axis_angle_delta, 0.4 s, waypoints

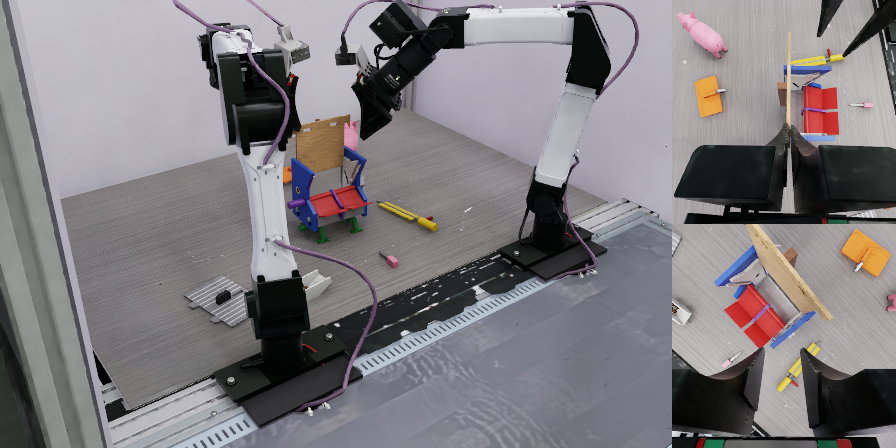R 289 -68 216, 49 48 -73, 71 -71 2, 38. L 356 46 229, -6 -87 -49, -100 7 0, 4. Camera -726 720 745, 71 -50 -50, -58 -82 0

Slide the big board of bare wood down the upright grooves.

right position: 0.0 0.0 -0.1; rotation: -0.77 0.59 -0.22 0.2; gripper: 3.9
left position: 0.2 -0.1 -1.1; rotation: 0.02 -1.00 -0.02 0.8; gripper: 0.0
